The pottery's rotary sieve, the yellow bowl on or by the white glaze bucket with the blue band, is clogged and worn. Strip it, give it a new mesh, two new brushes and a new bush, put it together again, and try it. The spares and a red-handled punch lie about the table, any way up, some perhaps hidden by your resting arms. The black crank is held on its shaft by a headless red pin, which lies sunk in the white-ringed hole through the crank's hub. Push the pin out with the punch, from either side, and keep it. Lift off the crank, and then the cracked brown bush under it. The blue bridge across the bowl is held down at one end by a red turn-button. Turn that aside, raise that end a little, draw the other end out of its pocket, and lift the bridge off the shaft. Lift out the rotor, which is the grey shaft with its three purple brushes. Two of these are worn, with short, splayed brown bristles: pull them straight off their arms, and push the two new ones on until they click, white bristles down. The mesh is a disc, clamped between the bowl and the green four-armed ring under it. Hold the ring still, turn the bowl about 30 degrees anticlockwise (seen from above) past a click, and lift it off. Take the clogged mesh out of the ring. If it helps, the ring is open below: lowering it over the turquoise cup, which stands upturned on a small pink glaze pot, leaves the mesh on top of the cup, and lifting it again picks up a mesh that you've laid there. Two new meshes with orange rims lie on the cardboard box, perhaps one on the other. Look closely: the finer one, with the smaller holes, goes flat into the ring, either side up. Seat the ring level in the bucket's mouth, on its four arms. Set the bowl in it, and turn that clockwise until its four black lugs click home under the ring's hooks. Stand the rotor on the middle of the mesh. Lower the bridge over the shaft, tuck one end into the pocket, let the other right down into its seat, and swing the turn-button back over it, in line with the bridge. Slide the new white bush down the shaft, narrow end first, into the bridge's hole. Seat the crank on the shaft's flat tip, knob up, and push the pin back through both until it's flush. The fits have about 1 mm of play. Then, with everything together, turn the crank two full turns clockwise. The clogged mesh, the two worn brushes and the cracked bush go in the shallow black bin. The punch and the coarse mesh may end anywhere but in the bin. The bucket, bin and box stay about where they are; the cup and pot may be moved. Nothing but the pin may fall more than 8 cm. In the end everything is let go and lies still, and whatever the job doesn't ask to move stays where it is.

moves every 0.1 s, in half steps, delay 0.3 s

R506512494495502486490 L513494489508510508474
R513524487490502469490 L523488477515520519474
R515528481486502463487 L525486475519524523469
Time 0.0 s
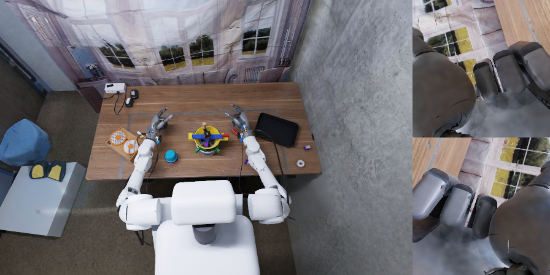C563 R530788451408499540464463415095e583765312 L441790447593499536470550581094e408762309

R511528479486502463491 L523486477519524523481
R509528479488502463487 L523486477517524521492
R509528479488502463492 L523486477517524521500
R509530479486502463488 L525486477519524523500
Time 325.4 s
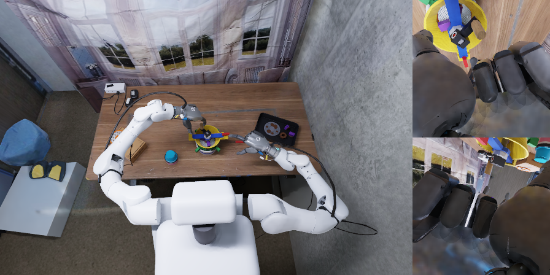C563 R539772387437571530543564437092e620727290 L481766408494600506573501569072e391729336

R502494504 L496550504
R500496502 L505538510
R500496502 L521518525
L528506534
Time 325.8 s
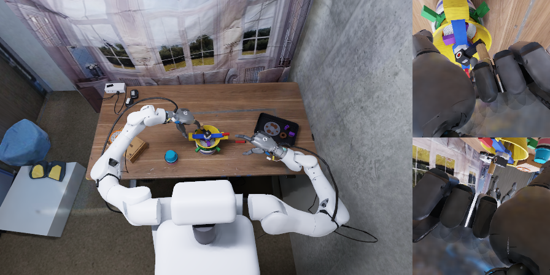C563 R546770386437572530543564436092e620728288 L474777409499600501571500570072e389731332

Re494514496 L544498537
Re494516496 L554500533
R500496502 L565500516
L568500502
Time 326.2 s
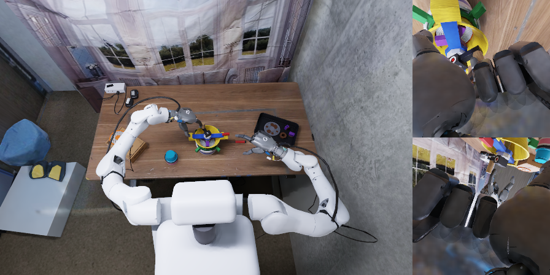C563 R546770386437572530543564436092e620728288 L478780414499600500571501571072e394733336

L565500482
L564500470
L551502453
L542504440
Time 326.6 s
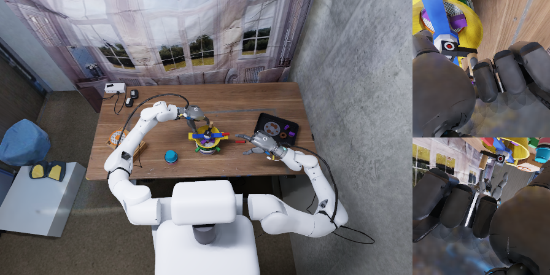C563 R546770386437572530543564436092e619729287 L489780417499600500570501571072e400734341

L522506433
L506504432
L486506435
L474504438
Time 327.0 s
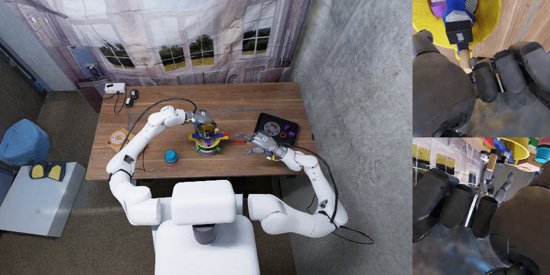C563 R546770386437572530543564436092e619730287 L498779408500600500571500570072e400738338

L457504451
L446504461e459498449
L437504478e463492456
L434504492
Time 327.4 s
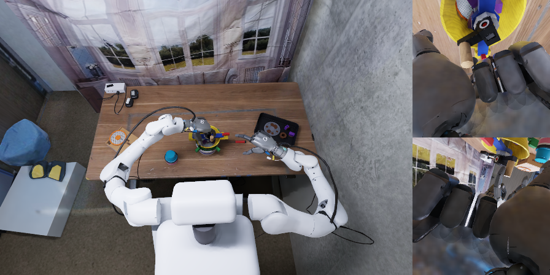C563 R546770386437572530543564436092e619730287 L496780396500600500571500570072e394739330

L435504514
L436504528
L447502543
L457498556
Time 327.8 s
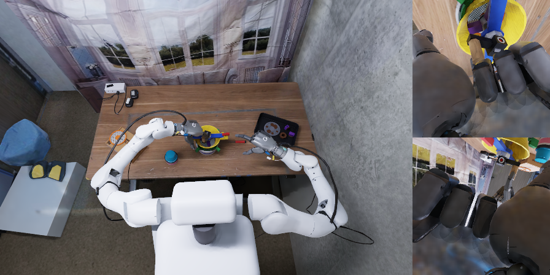C563 R546770386437572530543564436092e619730287 L485780393500600500572500570072e388737323

L478498565
L494498566
L514498563
L527498560
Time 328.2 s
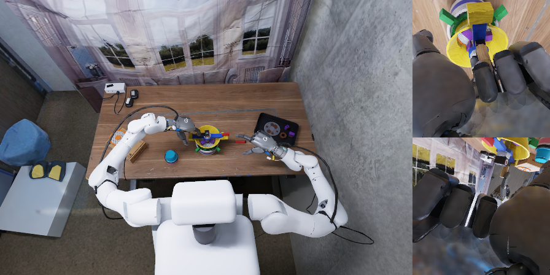C563 R546770386437572530543564436092e619730287 L475780401499600500571501570072e387734326

L545498549
L554500539
L563500520
L568500508
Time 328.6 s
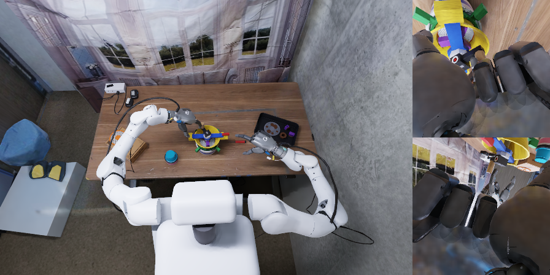C563 R546770386437572530543564436092e619730287 L477780413499600500571501571072e394734335

L567500488
L566500472
L553502455
L543504442
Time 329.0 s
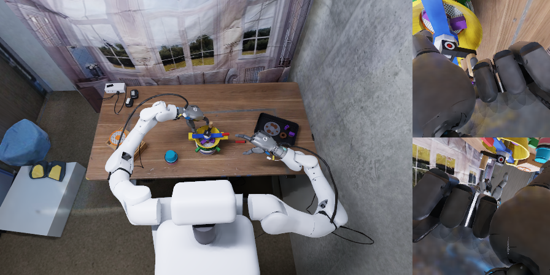C563 R546770386437572530543564436092e619730287 L488780417499600500570501571072e401735340

L526506435
L512504433
L490504435
L476504436
